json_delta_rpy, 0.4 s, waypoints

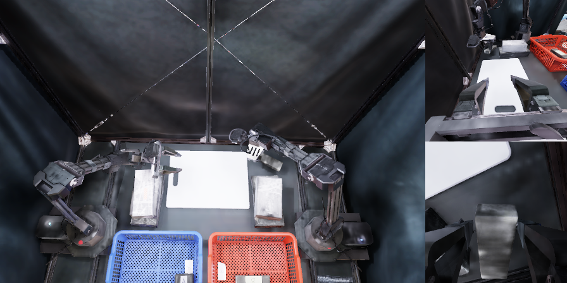R 340 -232 64, -6 -18 -98, 91 -42 2, 41. L 258 117 150, 2 -96 -28, -100 -3 1, 52. Camera -211 -1 1255, 46 -2 -89, 1 -100 3

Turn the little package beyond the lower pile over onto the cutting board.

{"right": {"position": {"x": 29.0, "y": 80.5, "z": 94.4}, "rotation": {"roll": 23.0, "pitch": -16.4, "yaw": -9.3}, "grip": 0.58}, "left": {"grip": 0.88}}
